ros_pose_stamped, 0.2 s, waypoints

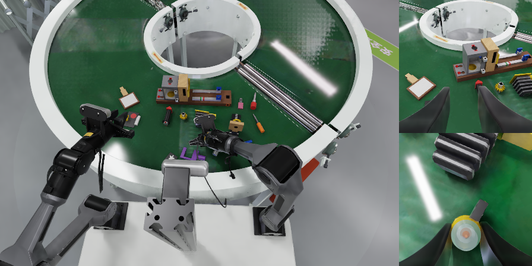R 313 -55 26, 47 15 -87, 30 -95 0, 28. L 254 224 278, 89 -25 -39, -27 -96 1, 28. Camera -145 -39 921, 47 1 -88, 4 -100 1
right_pose: {position: {x: 0.3127, y: -0.0547, z: 0.0262}, orientation: {x: -0.955, y: -0.148, z: -0.254, w: 0.037}}
right_gripper: {position: 0.0282}
left_pose: {position: {x: 0.2537, y: 0.2245, z: 0.2783}, orientation: {x: 0.826, y: -0.109, z: 0.548, w: 0.079}}
left_gripper: {position: 0.0283}

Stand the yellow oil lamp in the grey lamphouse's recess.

right_pose: {position: {x: 0.3135, y: -0.0547, z: 0.0454}, orientation: {x: -0.955, y: -0.145, z: -0.258, w: 0.039}}
right_gripper: {position: 0.0002}
left_pose: {position: {x: 0.2537, y: 0.2245, z: 0.2782}, orientation: {x: 0.826, y: -0.109, z: 0.547, w: 0.079}}
left_gripper: {position: 0.0296}
